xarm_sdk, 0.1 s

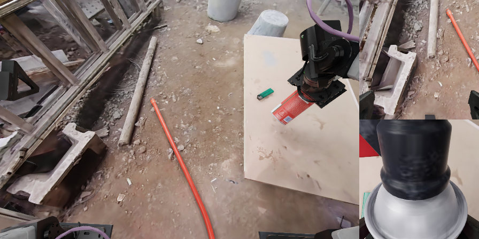R 416 -380 150, 36 -53 -77, -84 -54 -1, 65. L 276 362 300, 47 2 -88, 1 -100 -1, 90. Camera 65 6 553, 51 3 -86, 4 -100 -2
right.set_servo_cartesian([416.1, -380.2, 150.0, -179.2, -39.9, -57.6])
right.set_gripper_position(619)
left.set_servo_cartesian([276.4, 361.7, 300.4, -179.2, -28.0, 0.3])
left.set_gripper_position(850)

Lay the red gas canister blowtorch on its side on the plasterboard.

right.set_servo_cartesian([426.1, -395.8, 149.9, -174.6, -28.8, -59.2])
right.set_gripper_position(233)
